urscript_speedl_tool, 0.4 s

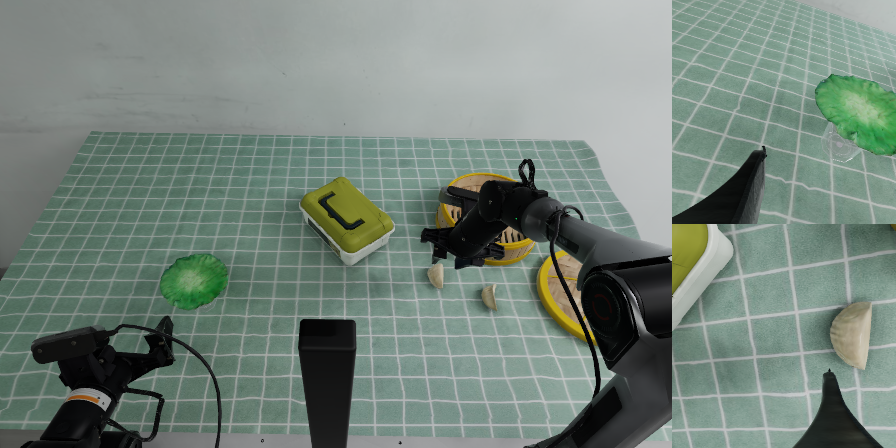R 212 655 477, -16 96 22, 97 19 -13, 39. L -306 609 304, -2 39 92, 97 -22 11, 100. Camera 739, 0 76 65, 100 -1 0

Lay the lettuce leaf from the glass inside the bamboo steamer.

speedl(in_tool([0.001, -0.001, 0.000, 0.00, 0.00, 0.00]), a=5) # right
rq_move(154) # right
speedl(in_tool([0.000, 0.000, 0.000, 0.00, 0.00, 0.00]), a=5) # left
rq_move(0) # left
